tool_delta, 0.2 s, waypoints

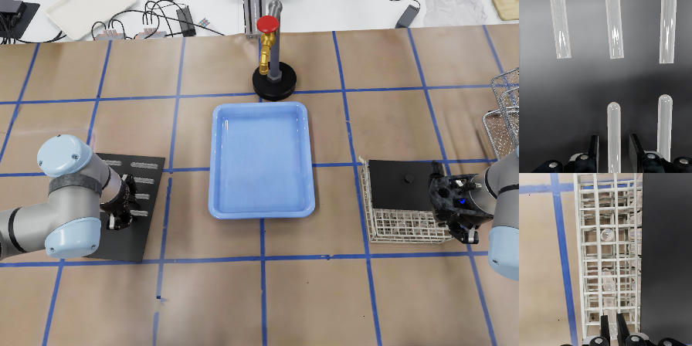R 374 707 198, 0 100 1, 4 -1 100, 10. L -340 788 251, 0 100 0, 8 0 100, 31. Camera 806, -3 91 41, 100 3 0

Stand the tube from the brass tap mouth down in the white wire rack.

R500500513500500500490 L500500500500500500499
